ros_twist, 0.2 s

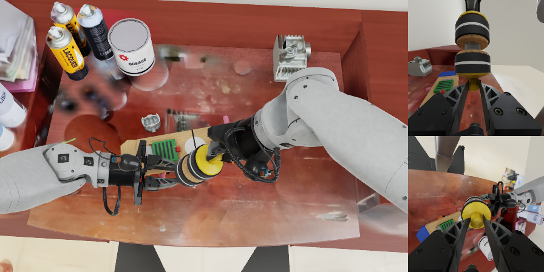R 346 -21 266, -3 53 -85, -1 85 53, 30. L 341 51 147, 5 -98 -21, -100 -6 1, 22. Camera 103 -12 972, 38 2 -93, 6 -100 0

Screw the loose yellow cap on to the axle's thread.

right_twist: {linear: {x: 0.000, y: 0.000, z: 0.000}, angular: {x: 0.00, y: 0.00, z: 0.00}}
right_gripper: {position: 0.025}
left_twist: {linear: {x: 0.000, y: 0.000, z: 0.000}, angular: {x: 0.00, y: 0.00, z: 0.00}}
left_gripper: {position: 0.000}
